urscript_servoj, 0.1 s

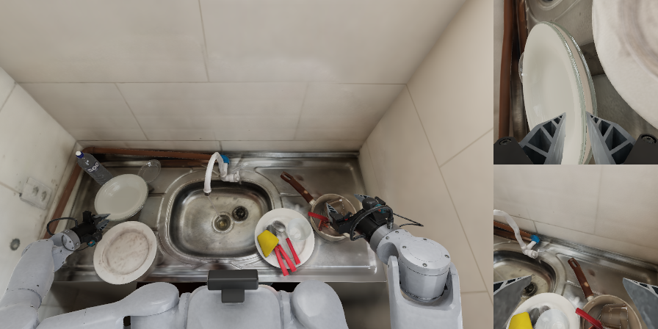R joints -25 65 60 -130 122 50 33, 256 -292 411, 77 24 -59, 30 -96 0, 82. L joints 59 23 -14 -91 3 -41 9, 336 509 61, 70 -34 -63, -63 11 -77, 18. Camera 8 -23 1082, 48 -2 -88, -2 -100 1
servoj([-0.4298, 1.1431, 1.0553, -2.2693, 2.1222, 0.8658, 0.5790]) # right
rq_move(2) # right
servoj([1.0383, 0.4075, -0.2513, -1.5900, 0.0557, -0.7115, 0.1485]) # left
rq_move(199) # left

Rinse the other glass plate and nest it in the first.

servoj([1.0573, 0.4145, -0.2734, -1.5944, 0.0520, -0.7091, 0.0970]) # left
rq_move(198) # left
